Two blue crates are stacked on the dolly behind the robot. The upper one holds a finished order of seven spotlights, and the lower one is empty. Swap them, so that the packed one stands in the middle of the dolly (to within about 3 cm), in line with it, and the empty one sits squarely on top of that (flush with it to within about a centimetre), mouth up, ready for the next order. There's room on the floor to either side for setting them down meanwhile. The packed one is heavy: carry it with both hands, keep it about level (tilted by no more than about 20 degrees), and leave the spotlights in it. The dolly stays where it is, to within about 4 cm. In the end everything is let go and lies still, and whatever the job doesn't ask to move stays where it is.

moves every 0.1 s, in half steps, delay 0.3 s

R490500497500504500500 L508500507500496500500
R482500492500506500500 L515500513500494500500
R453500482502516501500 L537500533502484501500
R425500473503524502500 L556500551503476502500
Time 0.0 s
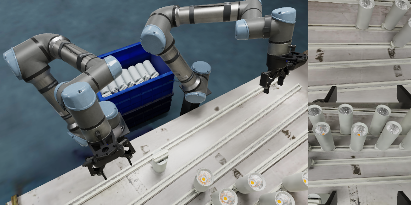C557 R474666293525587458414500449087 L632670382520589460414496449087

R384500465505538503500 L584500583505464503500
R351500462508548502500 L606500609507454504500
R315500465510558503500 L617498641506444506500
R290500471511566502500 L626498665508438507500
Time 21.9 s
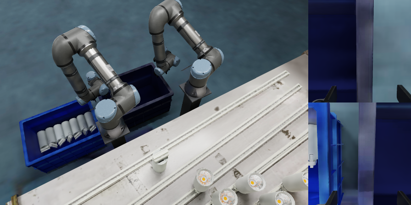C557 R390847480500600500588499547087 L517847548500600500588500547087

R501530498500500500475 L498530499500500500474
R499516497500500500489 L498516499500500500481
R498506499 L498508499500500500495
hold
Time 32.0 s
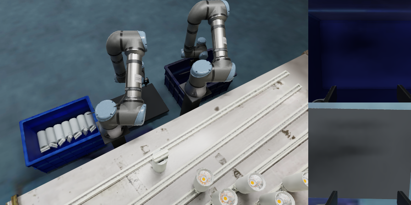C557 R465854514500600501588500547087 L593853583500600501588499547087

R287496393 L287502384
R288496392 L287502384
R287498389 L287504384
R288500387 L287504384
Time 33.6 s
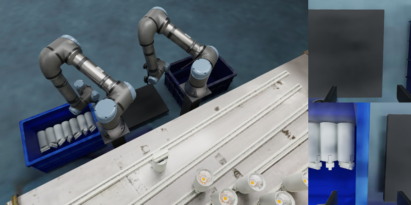C557 R365853466500600501588499547087 L492853534500600501588500547087

R283498391 L285500388
R283496391 L287500389
R283496391 L287500389
R285496392 L287500389
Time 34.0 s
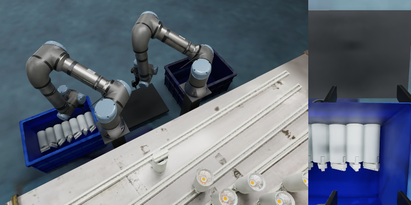C557 R336853452500600500588499547087 L463853520500600500588500547087

R285498392 L290504388
R288500392 L290504388
R288502392 L292506389
R288502392 L291506391
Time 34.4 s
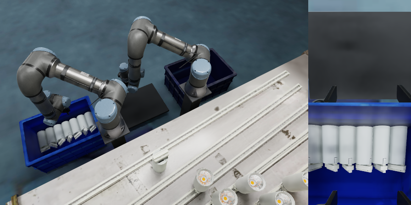C557 R309853440500600500588500547087 L436852507499600500588501547087

R287502393 L291506391
R287502393 L291506391
R289504394 L291508391
R293510395 L297514392
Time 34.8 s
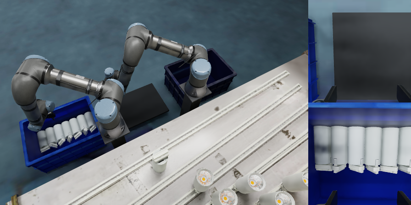C557 R283853427500600500588500547087 L410852494499600500588501547087

R298516398 L302522395
R323528410 L327532407
R347538421 L351542419
R391542442 L393546441
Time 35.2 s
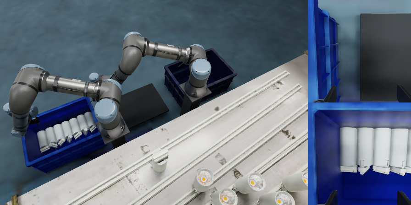C557 R260853416500600500588500547087 L387853483499600500588501547087

R426544460 L432550458
R458534476 L464540475
R480526486 L483530486
R492516493 L496522491
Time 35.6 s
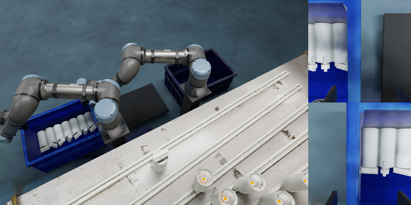C557 R240857407500600500588500547087 L367856474499600500588501547087

R499510497 L503516495
R501508498 L505512496
R503506499 L506512497
R503504499 L505510499
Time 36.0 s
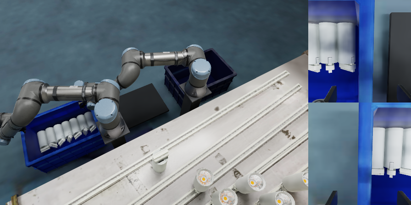C557 R236860404500600500588500547087 L363859472499600500588501547087

R503504499 L505508499
L503504499
hold
hold
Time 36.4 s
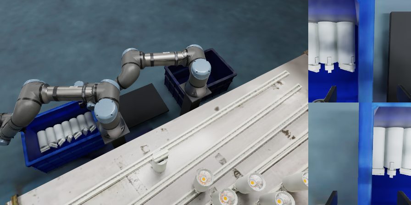C557 R237861404500600500588499547087 L364860471500600500588500547087

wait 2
R500508500 L499506502
R501516498 L499514502
R501542498 L497540501
R502564497 L498564503
R502582497499498502482 L497584501500500500483
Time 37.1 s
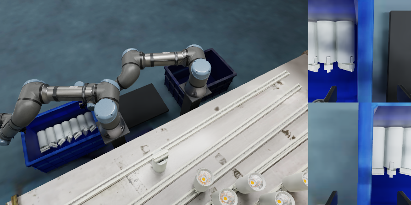C557 R237861404501600500588499547087 L364861471500600500588500547087

R502596497499498502482 L497596501500500500483
R501584498499498502460 L499586502500500500460
R499570497500498500460 L499572502500500500460
R498548499500500500471 L500548500500500500464
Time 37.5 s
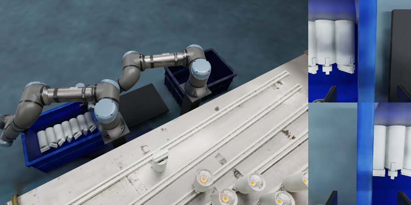C557 R237869404501600500588499547087 L364869471500600500588500547087

R498528499500500500475 L502530501500500500474
R500516500500500500489 L502516501500500500481
R500506500 L502508501500500500495
L500504500
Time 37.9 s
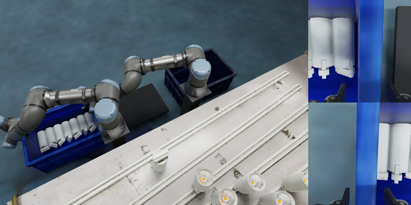C557 R237877404500600500588500547051 L364876471500600500588500547056

hold
hold
hold
hold
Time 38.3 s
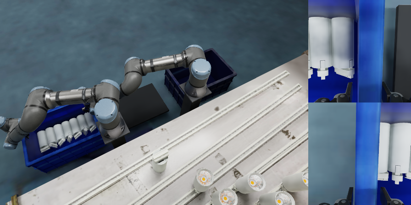C557 R238878404500600500588499547044 L364878471500600500588500547044

hold
R497498501500500500492 L501498503501500498492
R496498500500500500492 L502498504501500498492
R496496500500500500488 L502496504500500500489
R499496502500500500489 L502496504
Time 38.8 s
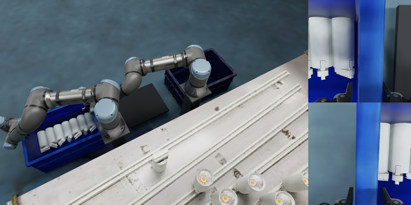C557 R237878404500600500588500547044 L364878471500600500588500547044

R500496500500500500493 L500494504500500500490
R502496501498500499493 L496490502500500500494
R500494500498500499493 L496488502500500500491
R500492500500500500493 L498488503500500500492
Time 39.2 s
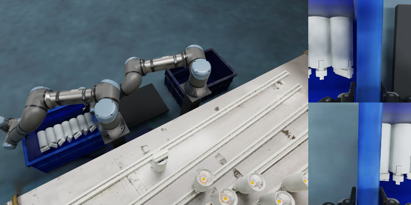C557 R237878404500600500588500547032 L364878471500600500588500547035

R500500500500500500494 L500500500
R500500500500500500494 L500500500500500500504
R497500501500500500494 L507492500
L513486501
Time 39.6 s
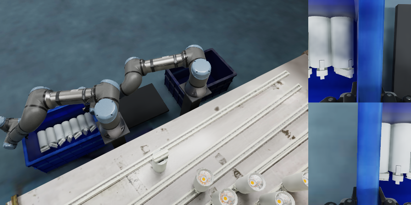C557 R237878404500600500588500547031 L364878471501600500588499547031

L518476501
R499498502 L509482501
R508494502 L496490500
R508492502 L488498497
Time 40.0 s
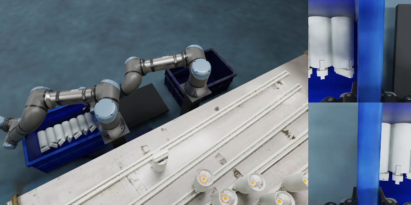C557 R237878404501600500588499547031 L365878471500600500588500547033

R514484504 L480504495
R511484502 L480514495
R505484503 L483514497
R503484502 L487510495
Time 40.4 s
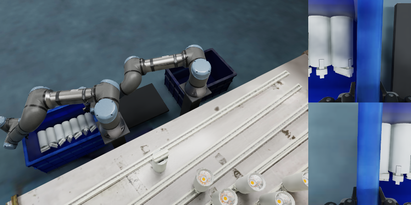C557 R238878404500600500588500547031 L365877471501600500588499547035

R494484499 L489508496
R480488498 L495500497
R479490497 L491496495
R479490497 L487494495
